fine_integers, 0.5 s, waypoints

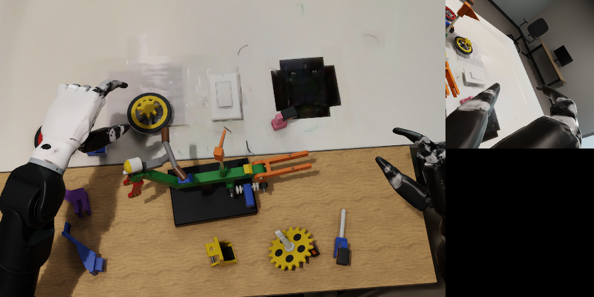R 409 -272 326, 73 67 -14, 49 -36 79, 48, tips 16 81 171, 14 142 190, 6 91 124, -8 97 116, -31 110 118. L 549 134 274, 36 -65 -66, 82 -12 56, 59, tips -13 85 165, -13 161 170, -3 110 116, 11 112 111, 35 114 109. Camera 139 15 1118, 35 -4 -94, -12 -99 0
40925,-27210,32586,15230,17002,19804,4780,1612,8088,17138,1444,14214,18995,619,9141,12390,-849,9691,11632,-3051,11033,11831,54897,13397,27420,18788,13217,-1081,5908,-1335,8517,16465,-1306,16074,17037,-329,11042,11571,1091,11213,11106,3451,11363,10928

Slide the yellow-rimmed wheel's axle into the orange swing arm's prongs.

40919,-27188,32505,15248,17017,19787,5456,1602,8172,17115,1442,14191,18995,619,9142,12389,-849,9691,11632,-3051,11033,11831,60111,16987,16557,15189,16430,-4639,6530,-1323,8602,16459,-1305,16056,17038,-329,11042,11570,1091,11213,11106,3451,11363,10928
